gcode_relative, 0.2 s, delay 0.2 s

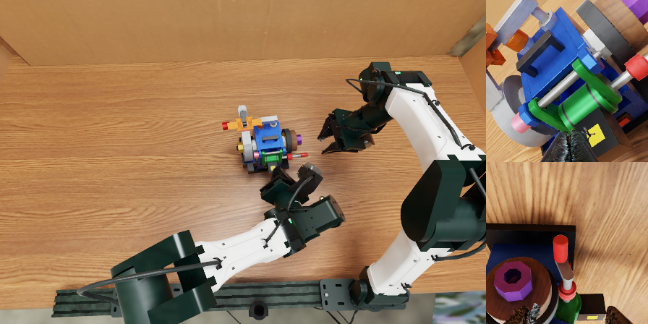R 359 -184 138, -5 47 -88, -99 -13 -2, 34. L 289 -58 134, 90 10 -42, -22 -73 -64, 0. Camera 62 39 785, 37 -2 -93, -3 -100 1

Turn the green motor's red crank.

T1 G91 G1 X-0.2 Y0.2 Z-0.5 A0.3 B-0.2 C-0.2 S34.5
